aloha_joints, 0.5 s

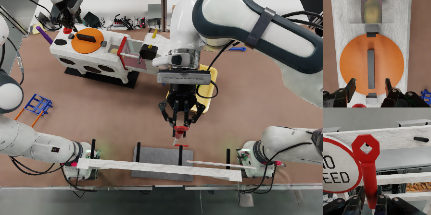R joints -20 -9 72 -96 67 61 -106, 10 -31 579, -90 7 -43, 10 99 -3, 20. L joints -11 4 1 -90 -3 97 97, 583 441 434, 0 0 -100, -97 25 0, 51. Camera -85 10 1040, 35 2 -94, 0 -100 -2
[-0.193, 0.068, 0.026, -1.574, -0.048, 1.696, 1.694, 0.60, -0.349, -0.166, 1.255, -1.673, 1.169, 1.070, -1.853, 0.24]

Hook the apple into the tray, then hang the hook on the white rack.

[-0.193, 0.068, 0.026, -1.574, -0.048, 1.696, 1.694, 0.60, -0.314, -0.270, 1.186, -1.716, 1.249, 1.032, -1.880, 0.00]
